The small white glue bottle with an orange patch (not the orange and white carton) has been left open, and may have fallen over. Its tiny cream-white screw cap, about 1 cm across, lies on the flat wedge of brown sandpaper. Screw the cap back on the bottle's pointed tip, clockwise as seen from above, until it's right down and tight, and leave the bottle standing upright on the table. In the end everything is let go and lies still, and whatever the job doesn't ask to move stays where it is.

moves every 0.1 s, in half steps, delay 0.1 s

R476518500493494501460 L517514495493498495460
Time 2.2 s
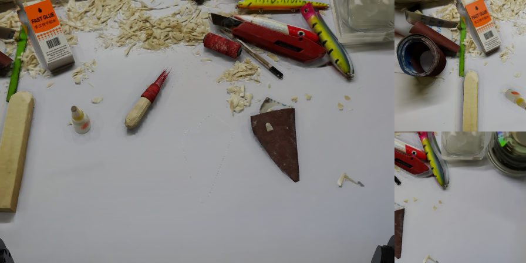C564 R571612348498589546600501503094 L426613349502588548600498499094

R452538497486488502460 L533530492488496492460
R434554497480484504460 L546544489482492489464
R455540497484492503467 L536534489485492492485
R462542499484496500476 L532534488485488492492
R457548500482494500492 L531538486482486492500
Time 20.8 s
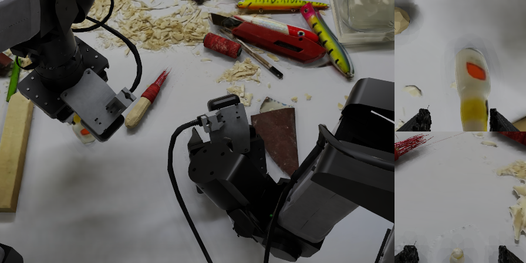C564 R505683342475546585596499529051 L457668343500600500439500421039

R505484485 L493436480491454502500
R510472472 L493440480491448502500
R511462461 L495448486493414501500
R515466457 L495464488496384501500
R501480456503502492500 L493480483493362501500
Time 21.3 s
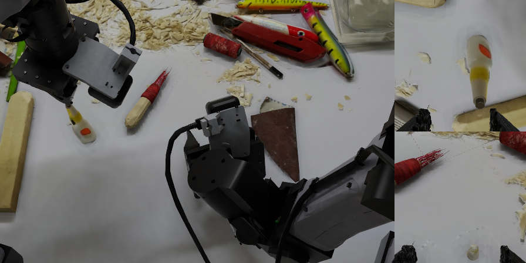C564 R503676338471544585595503531052 L457658344500600500468500405039

R484488458505502488500 L494484484493352501500
R462494467509500489500 L495484488496346501500
R445486480512502495500 L496484493497342500500
R438490488513502497500 L498484494499340501500
R435492491514500495500 L498484494499340501500
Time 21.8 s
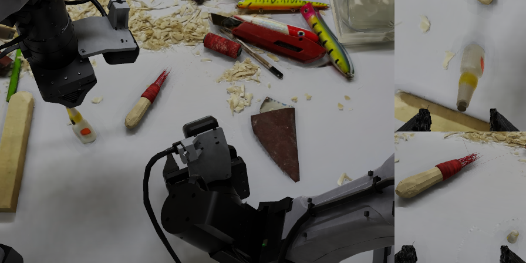C564 R495673329467541585593500536052 L457658342500600499550499413039

R431490494516500497500 L522484513499366501500
R428488497517498498500 L546484531499394501500
R446486502514500501500 L546486531499428501500
R443484505515498502500 L556496530496440501500
R437484508517496501500 L558500526496440501500
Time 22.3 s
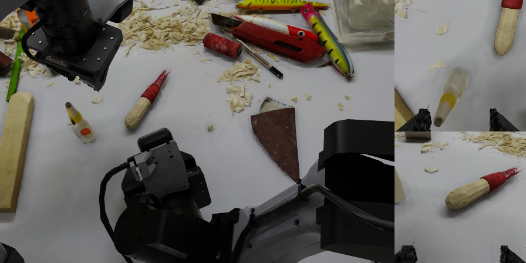C564 R483673327466536587592496538052 L463657347500600500592500462039

R444488507516496500500 L551496524497452503500
R440488508516494500500 L558500518497450503500
R436486512517494501500 L564504512497446503500
R446490511514496501500 L552504510497454503500
R450490515511496501500 L558510502496452504500
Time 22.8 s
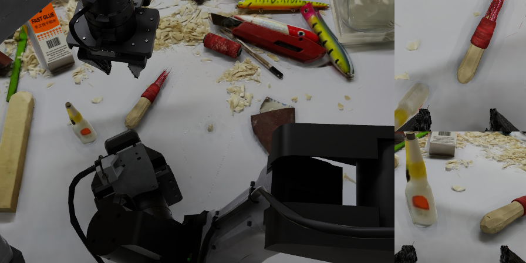C564 R472672328462531587591493542052 L476657351501600500599499487039

R453492520508498501500 L564512500497446503500
R459496517508498501500 L552510502497454503500
R463502519 L558516494497452503500
R472506525 L563520492500446503500
R475506523 L551516497500454503500
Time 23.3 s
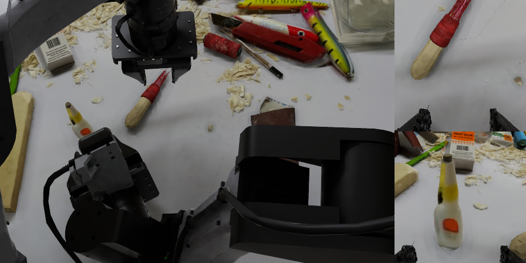C564 R465671330460527588590492543052 L487660349500600498599500511039

R481504517 L559526488503452503500
R487504509 L554528489504450502500
R488506508 L547528490504454502500
R488506508 L539538490503456503500
R488506508 L526544493501456504500
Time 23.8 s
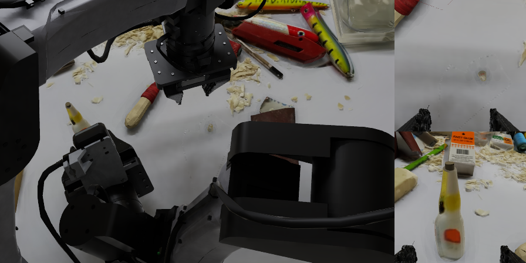C564 R464671331461526588590491542052 L498664345500600499594500533039

R488506508 L519548494500458506500
R488506508 L517544495500464506500
R490506506 L513532499501474504500
R493502504 L507530502501474504500
R496500501 L503530503501474504500
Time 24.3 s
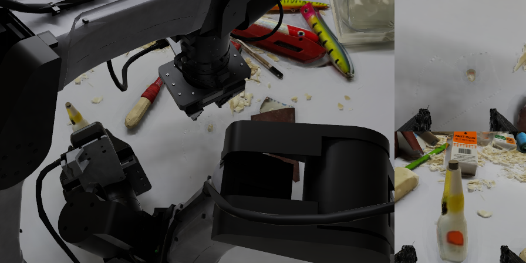C564 R462672332461526588590491543052 L502669342500600499587500550039

L500532503500474506500
L500534503500474506500
L503534503500474506500
L501532501500478506500
L500526503500484506500
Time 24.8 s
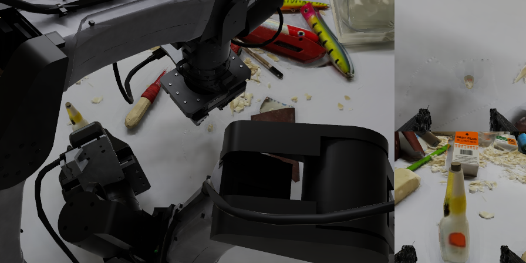C564 R462672332460526588590491543052 L503672342501600499580500560039

L500520503500488506500
L497518503500492506500
L496518501500494506500
L496518501500494506500
L496516501500494506500
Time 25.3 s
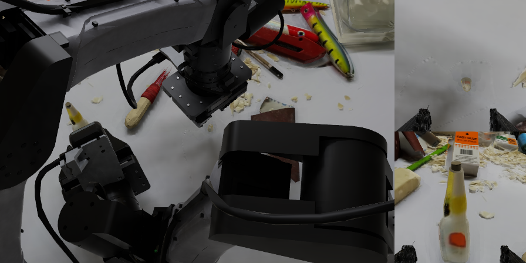C564 R462672332460526588590491543052 L503673342501600500577500563039

L497514503500496506500
L496514501500496506500
L496514501500496506500
L496514501500496506500
L496514501500496506500
L496514501500496506500
L496512501498496504500
L497510500
L497506500
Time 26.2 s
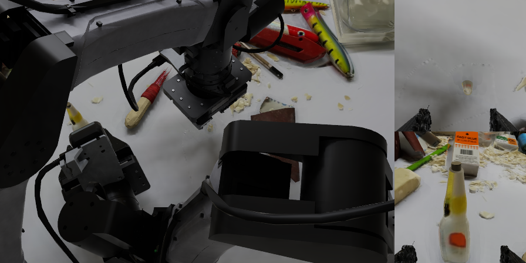C564 R462672332460526588590491543052 L503675342500600499576501565039

L497502503
hold
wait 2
R494508514 L504516499500500503482
R487518525 L509526498500500503482
R484522530 L512534495500500503490
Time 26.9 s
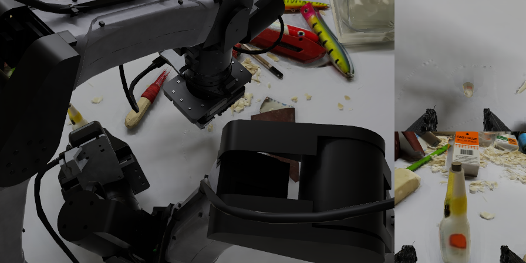C564 R462672333460526588590491543052 L503676342500600498576501565027

R486516520 L510526496
R486508515 L506522500
R485504513 L504516504
R486506515 L500518503
R491508514 L500518503
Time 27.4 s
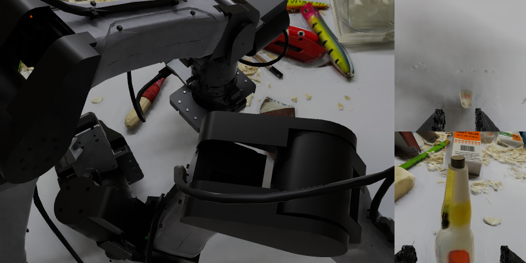C564 R459676338461526588590491543052 L505681341499600498576502565022

R493504507 L500512503
R493502507 L500512503
R492502509 L500512503
R491504511 L499514501
R495504507 L499510501
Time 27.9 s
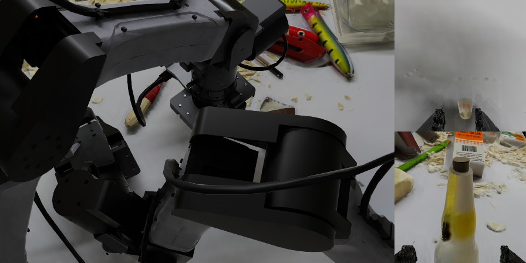C564 R458677340461526588590491543052 L505683341499600498576502565022

R496502501 L500506503
hold
hold
hold
hold
R499498499499500501463 L498500504504500502500
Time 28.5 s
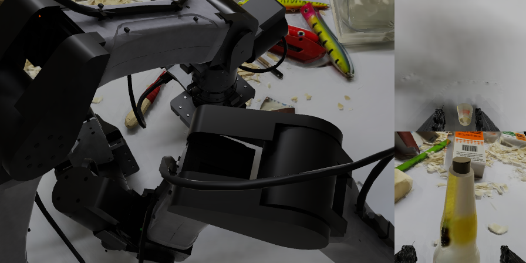C564 R458678341461526588590491543052 L505684341499600498576502565022

R500500500499500501463 L498498507
R500500500499500501480 L499498508
R500500500499500501491 L497496508506500500500
R501500499499500501491 L497496508
R501500499499502501491 L497496508
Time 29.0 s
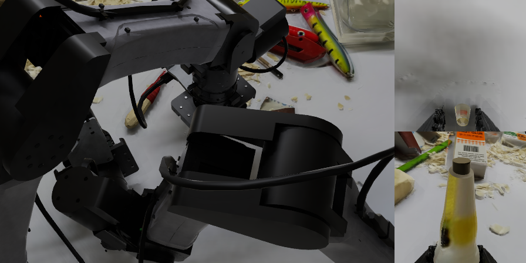C564 R457678341460526588590491543025 L505684342500600499576501565022

L497496505
L494496505
L494496505
L494496505
L497494505
L496494504
L496494504
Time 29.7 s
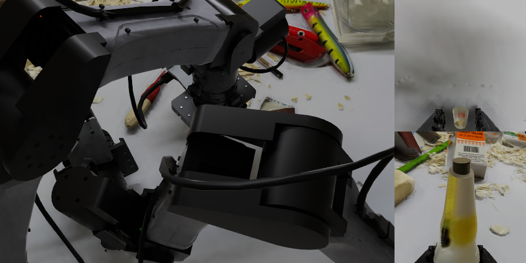C564 R457677341460526588590492543025 L505684342500600499576501565022

L496494504
L497494503
L497494503
L497494503
L498494504
L497494503
L497494503
L497494503
L497494503
L497494503
L497496503
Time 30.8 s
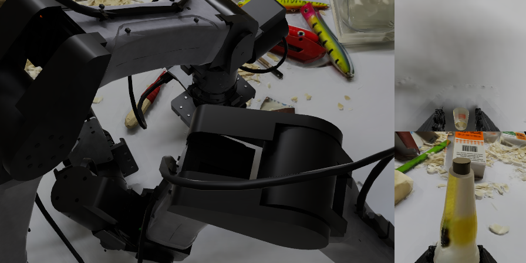C564 R457678341461526588590492542025 L505685342499600500576501565022

L497494503
L497494503
L497494503
L497496503
L497496503
L499492501
L499488501
L499488501
L500488500
L501488499
L501488499
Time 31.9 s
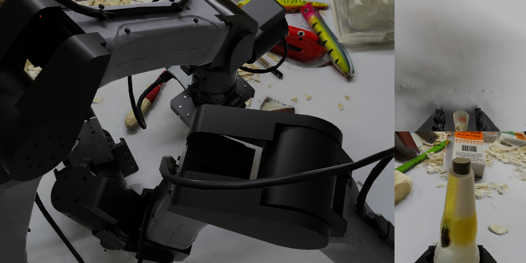C564 R457678341461526588590492542025 L505684342499600501576501565022

L501488499
L501488499
L501488499
L500490500
L500492500
L501496499
L503496500
L503496500
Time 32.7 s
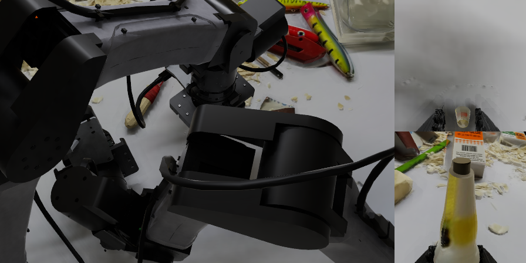C564 R457678341461526588590492542025 L504683342499600501576501565022

L503496500
L504496502
L504496502
L504496502
L504496502
L504496502
L504496502
L504498502
L504498502
L504496502
L504496502
L504498502
L504498502
L505498503500500500486
L507498505500500500486
L505500503500500500493
L503502500
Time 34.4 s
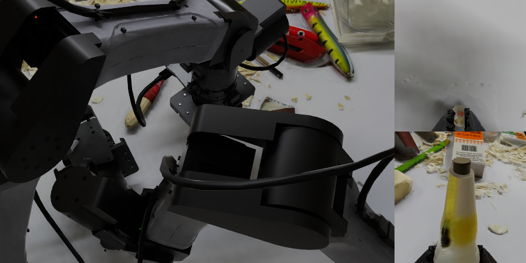C564 R457678341461527588590492542025 L505683342499600501576500565009

L501506499
L501506499
L503506500
L503506500
L503506500
L503506500
L503506500
L501506499
L500506497
L500508497
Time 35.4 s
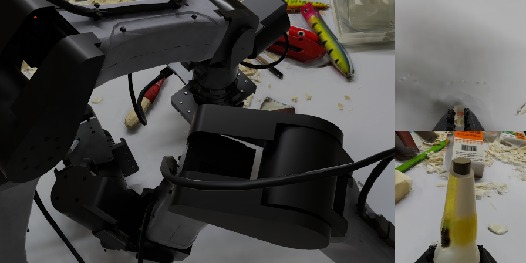C564 R457678341461527588590492542025 L505682343499600501576500565009

L500508497
L500508497
L500508497
L500508497
L500508497
L499508499
L499506499
L499506499
L499506499
L499506499
L499506499
L499506499
L499506499
L499506499
L500506500
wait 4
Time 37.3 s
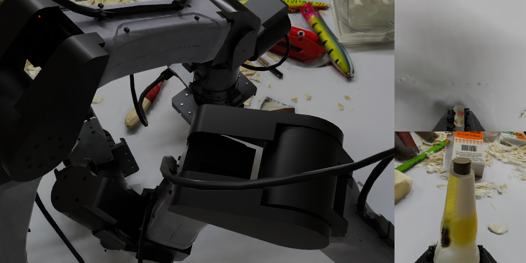C564 R457678341461527588590492542025 L505683343498600501576501565009

L494470500500496500500
L489440499499494499500
L483414499499490499500
L485424498500492497500
L466418495499482496500
L448412495498472494500
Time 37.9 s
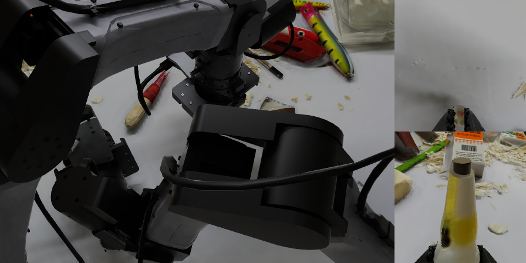C564 R457678341461527588590492542025 L505677342497600499574503567009

L442410498496466493500
L433406500496460490500
L431410494496456490500
L443428490495464491500
L438434488494460490500
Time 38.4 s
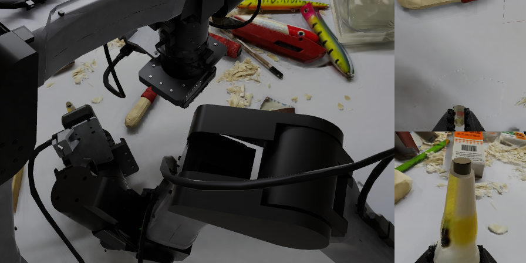C564 R458678341461527588590492542025 L493664344497600497558504581009

L433438488492456491500
L447450488494464490500
L438452488494460490500
L434456483494458490500
L420460485491450490500
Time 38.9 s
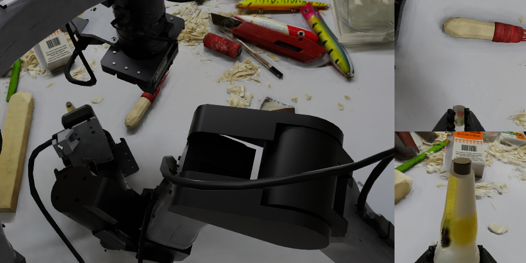C564 R458678341461527588590492542025 L482657345500600494538506592009

L412464482489446491500
L412472479489446491500
L416478475489446491500
L422484476489448491500
L433486476491454490500
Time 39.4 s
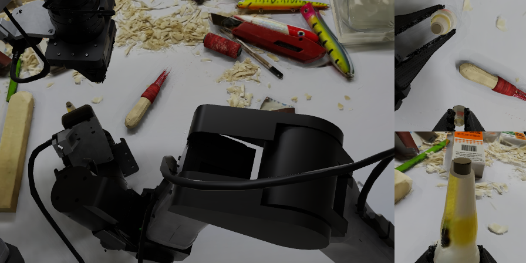C564 R458678341461527588590492542025 L465653346504599490504509599009

L448490477492462491500
L465500475495472491500
L477506475495480491500
L484508476498484491500
L488506484502486490500
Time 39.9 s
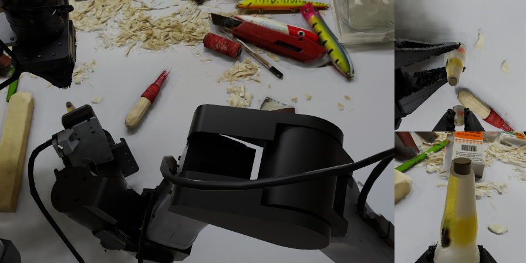C564 R458678341461527588590492542025 L455655345507599485484515598009

L492500491505488490500
L499500496508492491500
L504502499510494491500
L507508496509496492500
L506508498509496492500
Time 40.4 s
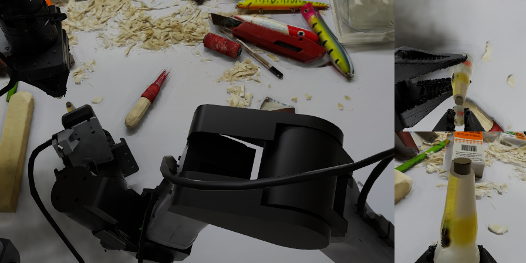C564 R458678341461527588590492542025 L453658343507598483481518596009

L507502499510496491500
L507496502510496491500
L507492502510498491500
L506490500510498491500
L507490499509498492500
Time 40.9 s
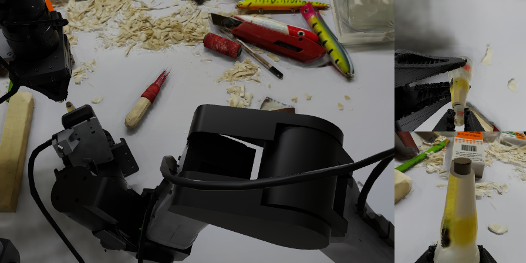C564 R458678341461527588590492542025 L453659343507598484480518596009

L507490499509498492500
L506490498508498491500
L506490498508496491500
L506490498508498491500
L506490498509498492500
L506490498509498492500
L506490498509498492500
L506490498509498492500
L506490498509498492500
L504490499506498492500
L504496502503498495500
hold
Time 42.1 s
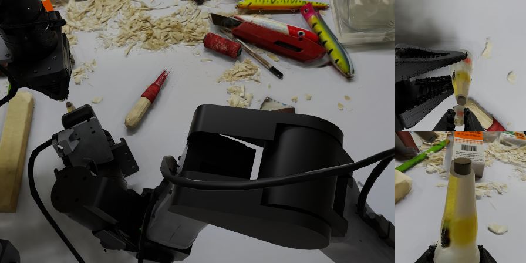C564 R458678341461527588590492542025 L454658342510599487480515597009

hold
hold
hold
hold
hold
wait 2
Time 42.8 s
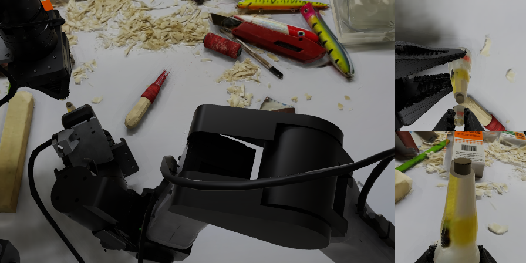C564 R458678341461527588590492542025 L454658343511599487480515597008

hold
L501504499
L504506499
L506510500
L508510501
L508512501
L510512499
L508508501
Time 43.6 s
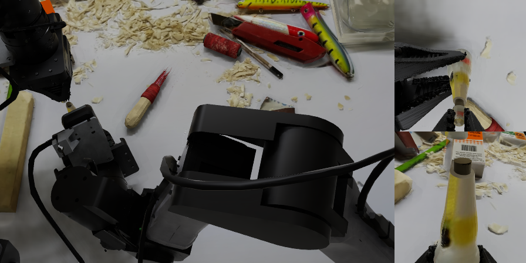C564 R458678341461527588590492542025 L454659343512599487479515597008

L507506502
L507504502
L507504499
L507502499
L507502499
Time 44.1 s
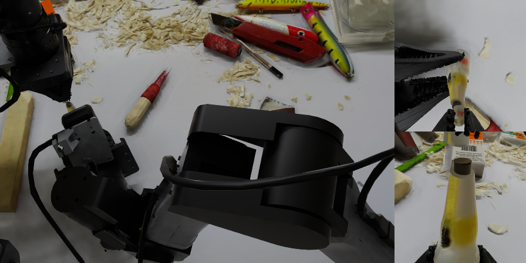C564 R458678341461527588590492542025 L454660343512599488478514597008

L507502499
L507502499
L507502499
L507502499
L506502498
L504502499
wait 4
L501506499
L500508497
L500512497
L500514497
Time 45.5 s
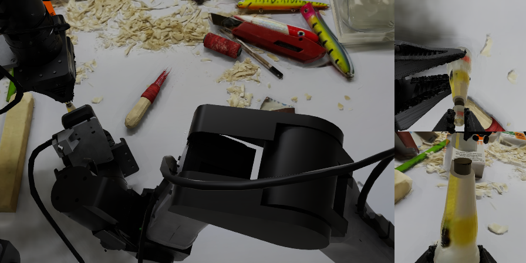C564 R458678341461527588590492542025 L455660343512599488479514597008

L501516499
L501514499
L501514499
L501512499
L501512499
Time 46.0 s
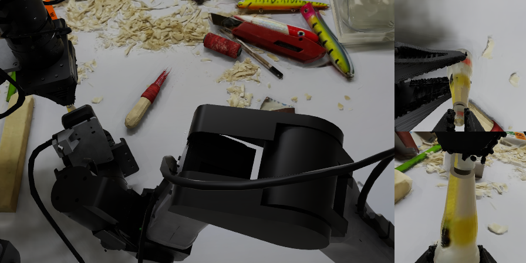C564 R458678341461527588590492542025 L455662342512599488479515597008

L500510497
L500510497
L500510497
L499510499
L500510497
L500508500
L499508499
L499506499
L500500500
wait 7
L500500500504538496500
L500500500510576491500
L500502500515608487500
L500502500516624485500
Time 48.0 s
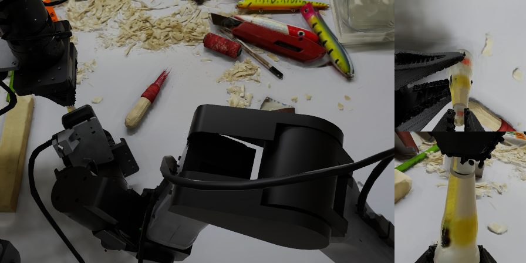C564 R458678341461527588590492542025 L455662342512599488496513599008

L500502500518632484500
L500504500518638484500
L500504500519640483500
L500506500519642483500
L501506501519642483500
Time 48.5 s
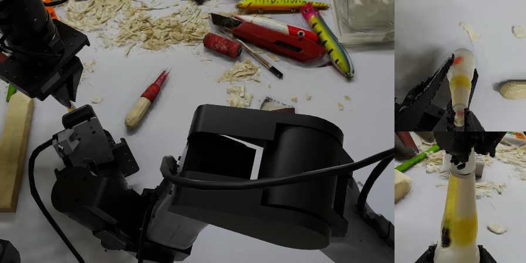C564 R458678341461527588590492542025 L456662342512599488566501575008

L501508501519642483500
L501510501519642483500
L503510500519642483500
L503510500519642483500
L503508500519644483500
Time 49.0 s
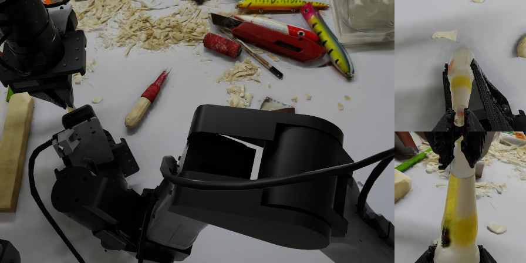C564 R458678341461527588590492542025 L455662341513598488599488503008

L503508500519644483500
L503506500518644481500
L503504500518644481500
L504504502518646481500
L504504502518646481500
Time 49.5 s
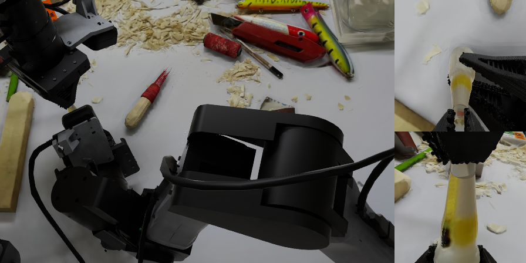C564 R458678341461527588590491542025 L455662341512598487569482430009

L500500500500500500500
L500500500500500500500
L500498500499488501500
hold
hold
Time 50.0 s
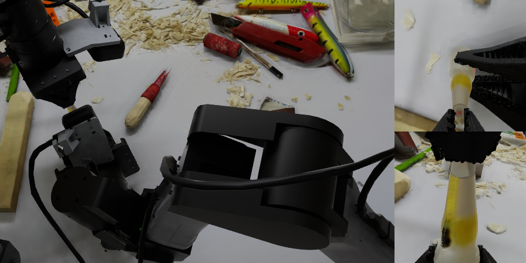C564 R458678341461527588590491542025 L455662341512598487551483416008

R499498501 L500498500503520497500
L500498500504536496500
L500498500506544495500
R497496500 L500498500506548495500
L500498500504538496500
L500498500503528497500
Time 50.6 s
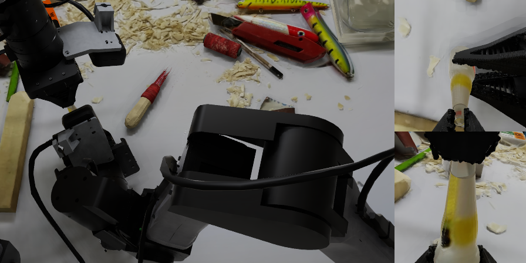C564 R458678341461527588590491542025 L455662341512598487538484409008

L500498500503520497500
L500498500501514499500
L500498500501512499500
L500498500501510499500
L500498500501510499500
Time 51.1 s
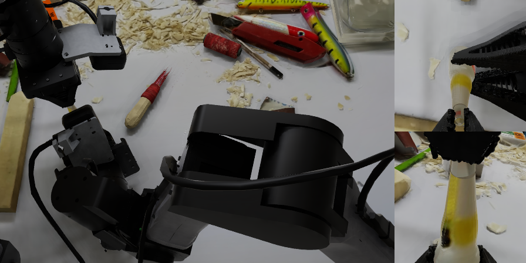C564 R458678341461527588590491542025 L455662341512598487532484407008

R499488499500500500530 L499478501501510499524
R500480497500500500530 L496458504501510499524
R503476497501500501520 L496454504501508499515
R503472497 L494454502
R511470485 L492452497501504499500
